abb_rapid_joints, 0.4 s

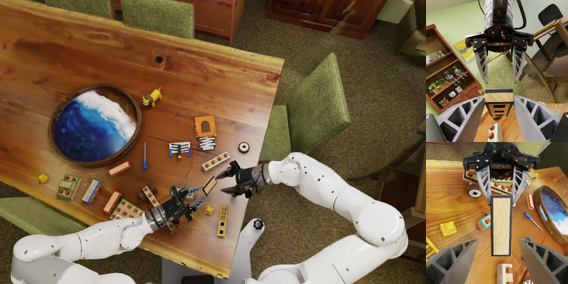R joints 36 -32 -63 -106 30 -36 26, 371 -71 186, 3 80 -60, 72 39 57, 46. L joints 23 -24 35 -115 -5 -31 33, 345 -1 178, 46 -89 2, -72 -39 -57, 31. Camera 55 -39 1285, 41 -1 -91, -4 -100 -1
T_ROB_R: MoveAbsJ [36.0,-31.5,-63.3,-106.5,30.3,-35.7,25.6], vmax, fine, tool0;
T_ROB_R: g_MoveTo 45.6;
T_ROB_L: MoveAbsJ [22.6,-23.6,35.1,-114.9,-5.4,-30.8,33.4], vmax, fine, tool0;
T_ROB_L: g_MoveTo 30.9;

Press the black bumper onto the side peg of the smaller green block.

T_ROB_R: MoveAbsJ [33.5,-35.0,-61.6,-107.0,30.7,-33.1,22.7], vmax, fine, tool0;
T_ROB_R: g_MoveTo 45.0;
T_ROB_L: MoveAbsJ [22.6,-23.5,35.1,-114.9,-5.4,-30.8,33.4], vmax, fine, tool0;
T_ROB_L: g_MoveTo 18.6;
